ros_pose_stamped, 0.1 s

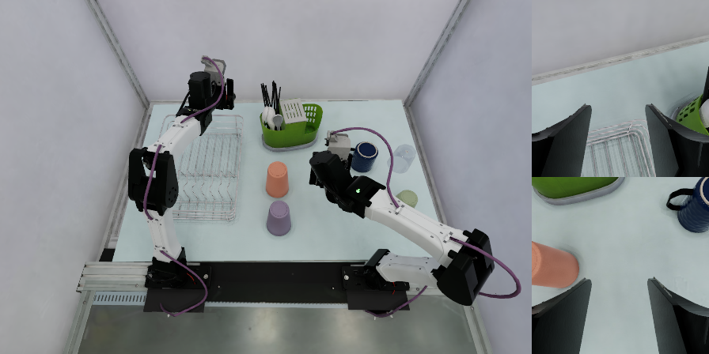R 281 -152 195, 86 -3 -52, -5 -100 -3, 57. L 578 175 225, 92 -25 -31, -26 -96 2, 56. Camera -188 7 960, 50 3 -86, 1 -100 -2
right_pose: {position: {x: 0.2809, y: -0.1524, z: 0.1946}, orientation: {x: -0.871, y: 0.028, z: -0.491, w: 0.000}}
right_gripper: {position: 0.0572}
left_pose: {position: {x: 0.5781, y: 0.1754, z: 0.2252}, orientation: {x: 0.804, y: -0.103, z: 0.580, w: 0.084}}
left_gripper: {position: 0.0557}

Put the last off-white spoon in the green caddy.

finished: true
